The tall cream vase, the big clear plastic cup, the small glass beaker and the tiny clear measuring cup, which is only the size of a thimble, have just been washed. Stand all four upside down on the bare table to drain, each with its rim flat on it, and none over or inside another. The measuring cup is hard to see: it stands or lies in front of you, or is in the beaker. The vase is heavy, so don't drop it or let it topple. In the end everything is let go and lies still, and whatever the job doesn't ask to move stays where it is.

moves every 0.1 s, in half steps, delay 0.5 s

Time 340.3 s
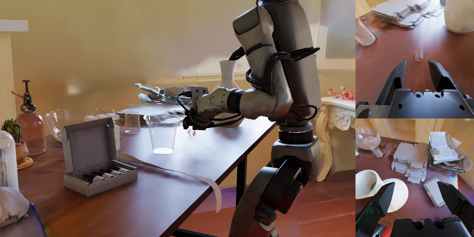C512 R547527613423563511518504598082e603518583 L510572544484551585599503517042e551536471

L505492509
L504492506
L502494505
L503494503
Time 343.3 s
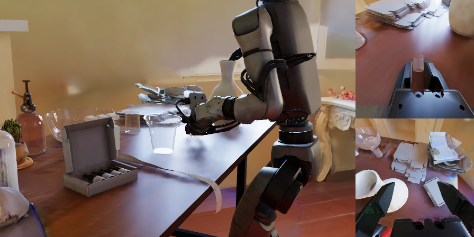C512 R547527613423563511518504598082e603518583 L510576552484549586599503517021e549539477

L500490500
L500480500
L495468502493508506490
L490462502488516512490
L481468503474524520490
L478476502466528525490
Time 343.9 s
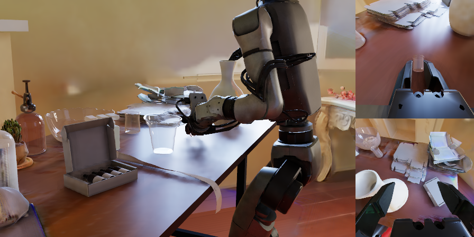C512 R547527613423563511518504598082e603518583 L510576552484549585598503517021e548539477

L473486497455530529490
L474494494448530530490
L473500491444530531490
L473504487442528530490
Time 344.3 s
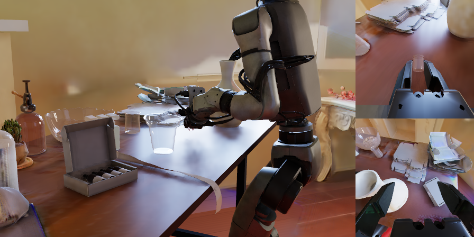C512 R547527613423563511518504598082e603518583 L508571552487553584599507512021e545539478

L475506483440528529490
L475510481438526528490
L475510481438526528490
L474510478438524530490
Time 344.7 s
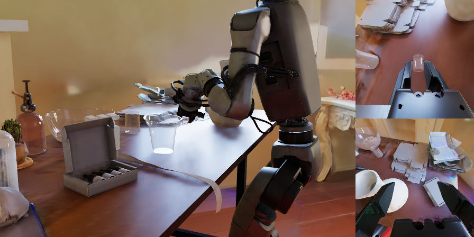C512 R547527613423563511518504598082e603518583 L503567553491574567595526484020e527538483

L472508478438524530490
L470508479438524530490
L474508480438524528490
L473506482438524528490
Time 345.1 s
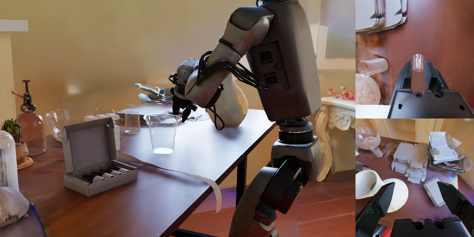C512 R547527613423563511518504598082e603518583 L500567552488589544586532459020e512531491

L472504484443524528490
L471504486446522525490
L477506488454518522490
L477506493459516520490e516472550
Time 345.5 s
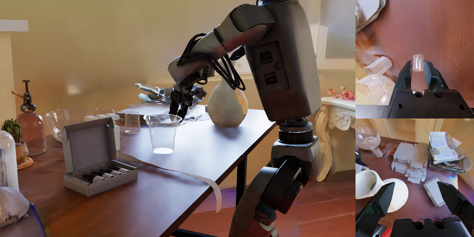C512 R547527613423563511518504598082e603518583 L496568548476597508569523432020e504520504

L479508498472510514490e514476540
L479512498483504510490
L484508498493500506490
L485498505
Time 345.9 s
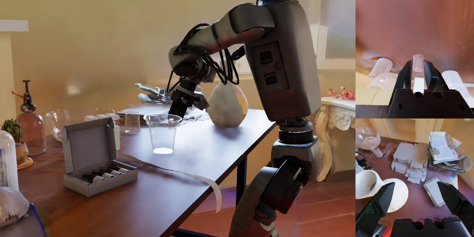C512 R547527613423563511518504598082e603518583 L494570545463592485556509418020e504515514

L489492511
L491490511
L489490511
L491490511
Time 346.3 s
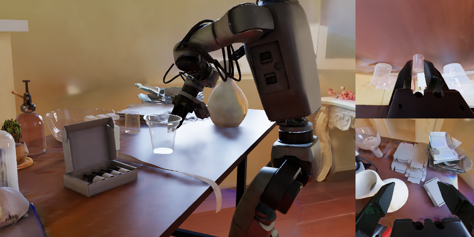C512 R547527613423563511518504598082e603518583 L492573543456585472549497413020e507513520

L492492510
L494492508
L498496506
L498498504
